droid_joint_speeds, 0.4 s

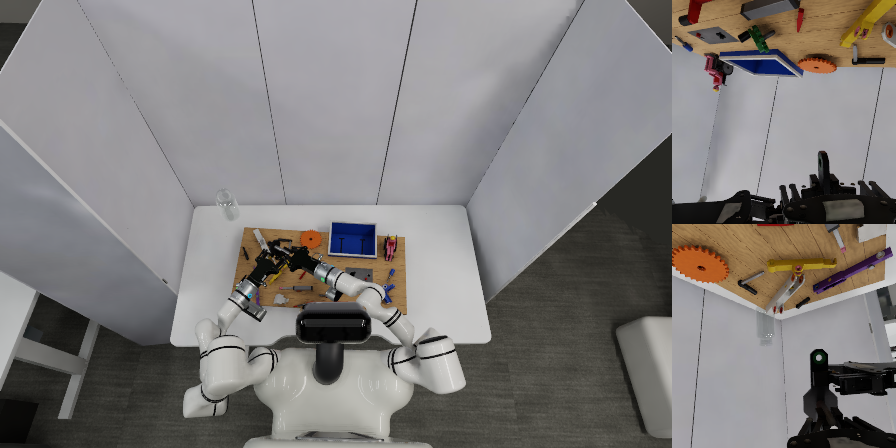R joints 18 126 -120 -100 -146 -31 344, 381 149 342, 54 81 -23, -83 56 3, 12. L joints 14 -114 91 82 52 49 -257, 398 181 297, 83 -56 -2, 54 81 -22, 15. Camera -162 13 1510, 48 -2 -87, -1 -100 2

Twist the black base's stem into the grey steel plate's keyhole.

[0.00, 0.00, 0.00, 0.00, 0.00, 0.00, 0.00, 1.00, 0.16, 0.10, 0.04, 0.02, -0.16, 0.12, 0.10, 0.76]
